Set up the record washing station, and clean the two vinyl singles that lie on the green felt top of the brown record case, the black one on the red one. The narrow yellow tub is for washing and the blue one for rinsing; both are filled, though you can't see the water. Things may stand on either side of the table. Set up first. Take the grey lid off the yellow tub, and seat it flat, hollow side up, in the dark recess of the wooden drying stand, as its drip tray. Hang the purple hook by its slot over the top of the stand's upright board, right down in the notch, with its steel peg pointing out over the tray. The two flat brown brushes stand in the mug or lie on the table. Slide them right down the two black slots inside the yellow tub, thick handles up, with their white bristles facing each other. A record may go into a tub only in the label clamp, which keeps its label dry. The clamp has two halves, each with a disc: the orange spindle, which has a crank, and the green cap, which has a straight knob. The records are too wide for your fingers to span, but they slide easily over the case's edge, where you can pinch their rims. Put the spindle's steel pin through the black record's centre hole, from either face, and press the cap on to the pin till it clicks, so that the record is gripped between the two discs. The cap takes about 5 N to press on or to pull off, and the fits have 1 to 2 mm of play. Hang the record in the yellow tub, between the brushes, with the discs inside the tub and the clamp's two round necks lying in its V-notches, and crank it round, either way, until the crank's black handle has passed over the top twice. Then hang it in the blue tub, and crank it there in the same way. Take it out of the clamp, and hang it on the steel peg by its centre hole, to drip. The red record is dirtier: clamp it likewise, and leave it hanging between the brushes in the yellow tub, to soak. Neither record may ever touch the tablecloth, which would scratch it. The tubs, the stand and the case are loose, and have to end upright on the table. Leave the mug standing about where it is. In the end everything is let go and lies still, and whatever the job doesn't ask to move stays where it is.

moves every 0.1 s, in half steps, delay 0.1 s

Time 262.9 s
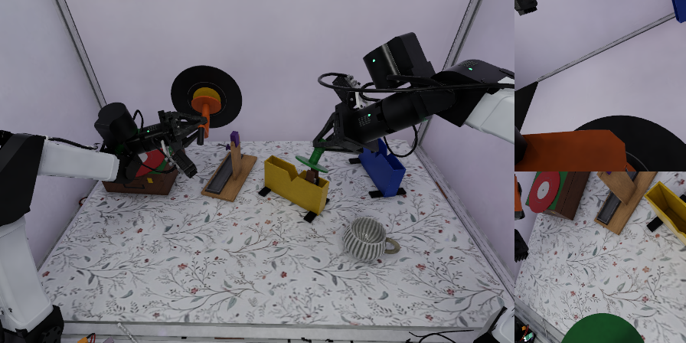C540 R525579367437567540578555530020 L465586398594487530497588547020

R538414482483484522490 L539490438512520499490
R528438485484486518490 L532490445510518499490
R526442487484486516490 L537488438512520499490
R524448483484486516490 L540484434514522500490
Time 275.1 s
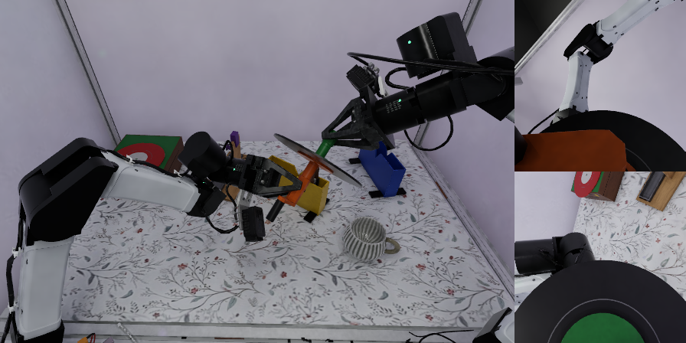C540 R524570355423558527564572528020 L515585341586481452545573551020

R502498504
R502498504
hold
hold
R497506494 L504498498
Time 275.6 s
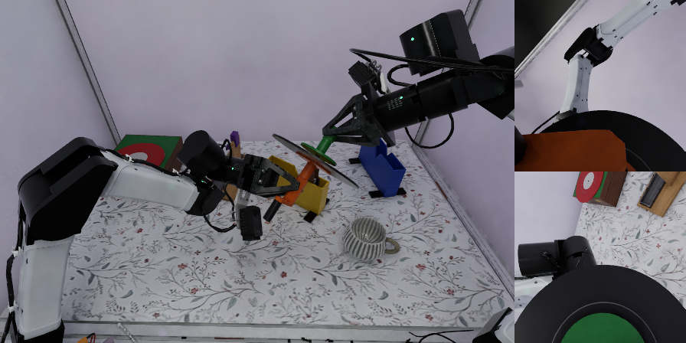C540 R525568357423556529563572528020 L514585341585482450545574551020

R497506492 L504498498
R497506492 L504498498
R495508489 L502498504
R493512487 L499496508498496498490
R491528473491496495490 L500480520499490494490
R487546456481490492490 L501466530497482488490
R484564446471486491490 L499450540498476482490
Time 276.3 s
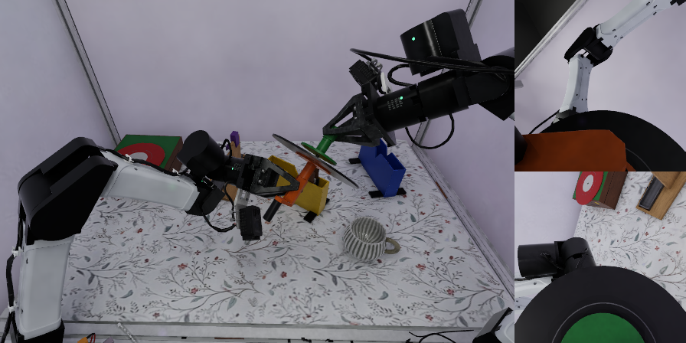C540 R525568356423556530564571529020 L514585341585482450545574551020

R485574438465484488490 L500434550497470477490
R485588424457480485490 L499424558497466473490
R484596414450478482490 L499412562497462470490
R487594416452478480490 L499414558497464472490
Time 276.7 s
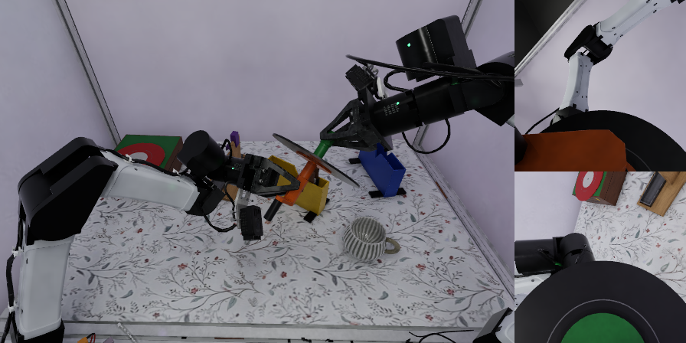C540 R524570355423556529563571530020 L514585341585482451545574551020

R487594418452478480490 L499414558497464472490
R487594418452478480490 L499416558497464472490
R487594418452478480490 L499414558499464472490
R487592420452478480490 L498416556499466472490
R487592424454480481490 L498418554499468472490
R491574441461484486490 L499434540501474478490
R493560455469488488490 L501448530500480482490
R493558457471490489490 L501448528500482482490
R496544465477492491490 L499460522500486486490
R497536473481494494490 L500468520499488490490
R499532476483496494490 L500472520499488490490
R500524482487498494490 L498478516501492492490
R500520486488498497490 L499484512501494494490
R501516490490500497490 L499488508500496496490
R501510494492500497490 L499492506
R501510494492500497490 L499490506
R502506498496502500490 L498496504500498498490
R502502502 L498500500500500500490
R504498504500504500490 L498502498502502500490
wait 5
R504496504
R505492507
R507490507
R507488507
R507490507
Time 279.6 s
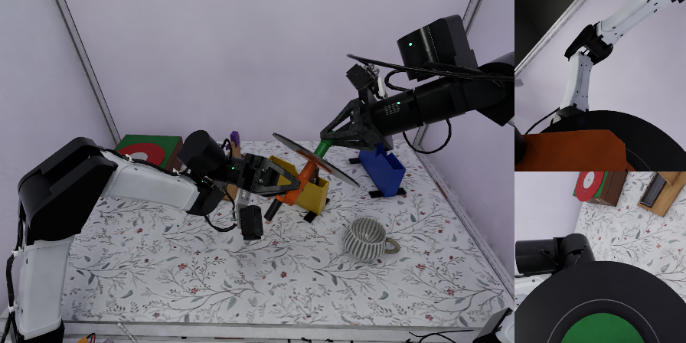C540 R524569355423556530563571530020 L514585341585482451545573551020

R505494507 L500506500
R501500506 L500504502
R500506502 L502504502
R498506502 L502504502
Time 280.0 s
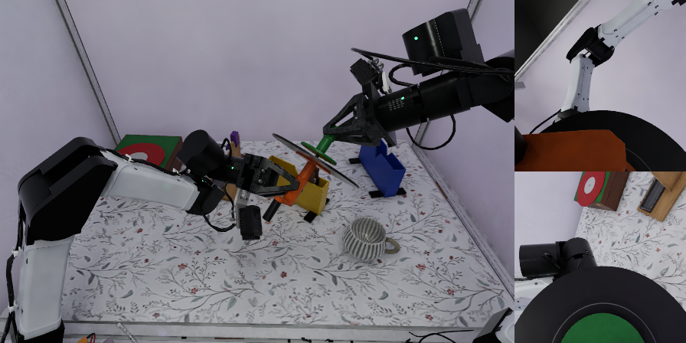C540 R525567356423555532564571530020 L514585341585482450546573551020

R498506502 L502504502
R498506502 L502504502
R498508502 L502504502
R498510502 L502504502
R496510502 L502504502
R498508502
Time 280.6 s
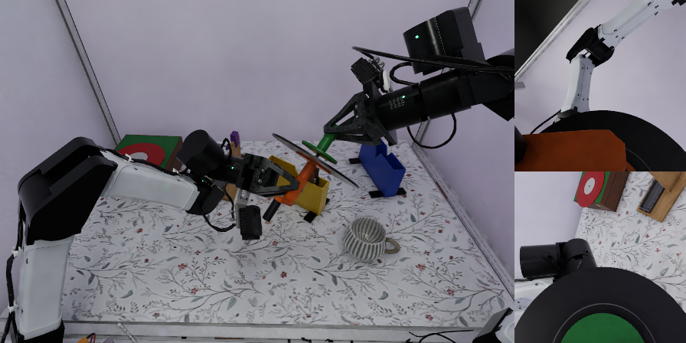C540 R525567356423555532564571529020 L514585341585482450546573551020

R498508500
R498506500
R498504498
R500504498
